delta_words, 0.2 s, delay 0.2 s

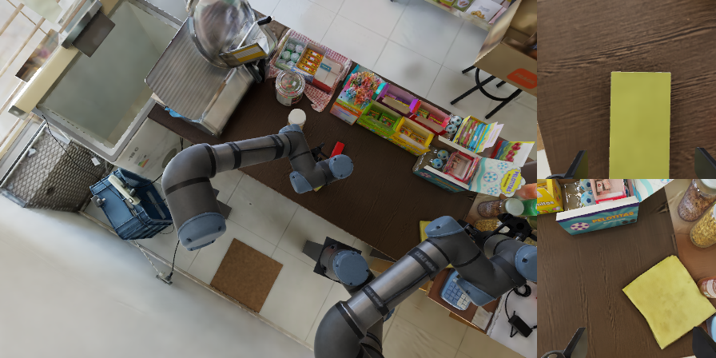R 654 998 -17, 17 96 20, 77 0 -64, 87. L 198 1227 222, -10 99 9, 70 0 71, 88. Camera 1330, 0 99 16, 100 0 0

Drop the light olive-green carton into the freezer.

R right 0 open 1 L left 1 down 28 away 4 cw 1
